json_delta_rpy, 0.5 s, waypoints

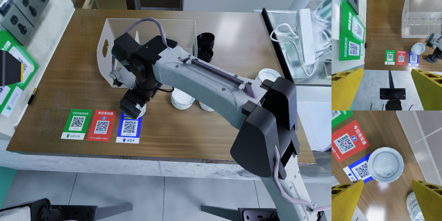R 351 94 78, 15 25 -96, 87 -50 0, 94. L 273 352 301, 46 -1 -89, -1 -100 0, 94. Camera 59 4 557, 47 1 -88, 1 -100 0

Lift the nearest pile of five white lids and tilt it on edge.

{"right": {"position": {"x": -8.2, "y": 5.3, "z": -48.3}, "rotation": {"roll": 0.1, "pitch": 0.1, "yaw": -0.1}}, "left": {"position": {"x": 0.1, "y": 0.0, "z": 0.1}}}
